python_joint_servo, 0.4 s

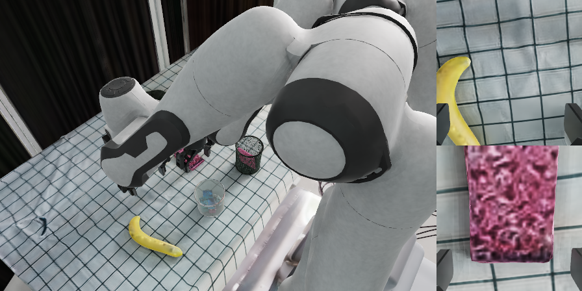R joints 22 37 14 -111 -15 146 4, 500 110 20, 0 -1 -100, -6 -100 1, 85. L joints 22 2 -14 -140 0 141 -32, 477 312 153, 0 0 -100, -9 -100 0, 85. Camera 18 548 880, 42 -48 -77, -75 -66 -1
right.servo_j([0.378, 0.639, 0.243, -1.938, -0.262, 2.543, 0.073])
right.gripper.move(0.085)
left.servo_j([0.385, 0.029, -0.250, -2.442, 0.001, 2.467, -0.563])
left.gripper.move(0.085)

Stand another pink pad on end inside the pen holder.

right.gripper.move(0.045)
